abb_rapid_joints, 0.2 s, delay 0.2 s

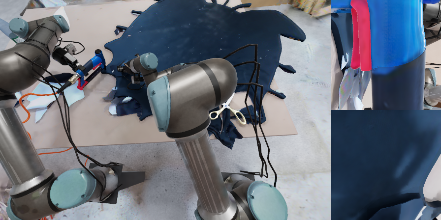R joints 118 -38 86 -181 -63 20, 617 310 42, 33 69 -65, -43 72 54, 0. L joints 111 -34 51 -36 -128 -107, 534 477 135, -47 -85 -24, -4 -26 97, 48. Camera 70 -23 741, 39 7 -92, 7 -100 -5
T_ROB_R: MoveAbsJ [118.0,-37.9,86.1,-181.5,-63.2,20.2], vmax, fine, tool0;
T_ROB_R: g_MoveTo 0.1;
T_ROB_L: MoveAbsJ [111.4,-33.5,51.2,-35.6,-128.3,-106.7], vmax, fine, tool0;
T_ROB_L: g_MoveTo 48.5;

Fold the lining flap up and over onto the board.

T_ROB_R: MoveAbsJ [118.0,-37.9,86.3,-181.3,-63.3,20.2], vmax, fine, tool0;
T_ROB_L: MoveAbsJ [111.5,-33.3,51.5,-36.1,-128.2,-106.6], vmax, fine, tool0;
T_ROB_L: g_MoveTo 7.9;
